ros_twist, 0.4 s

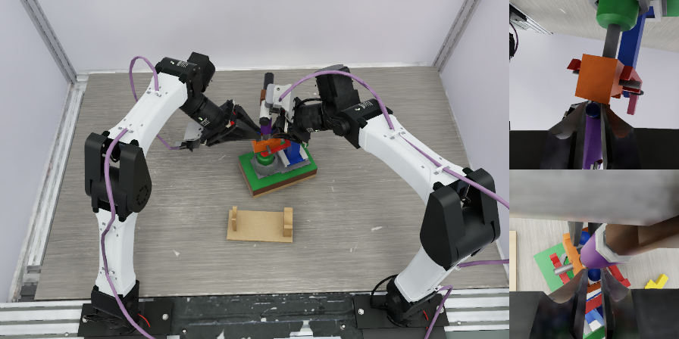R 363 -37 208, 26 83 -50, 96 -15 24, 13. L 361 11 195, -20 -67 -71, 98 -11 -17, 13. Camera -182 16 959, 51 -1 -86, -3 -100 -1

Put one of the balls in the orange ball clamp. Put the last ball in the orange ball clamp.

right_twist: {linear: {x: 0.000, y: 0.001, z: -0.002}, angular: {x: 0.00, y: 0.00, z: 0.00}}
right_gripper: {position: 0.000}
left_twist: {linear: {x: 0.003, y: -0.001, z: 0.002}, angular: {x: 0.00, y: 0.00, z: 0.00}}
left_gripper: {position: 0.000}
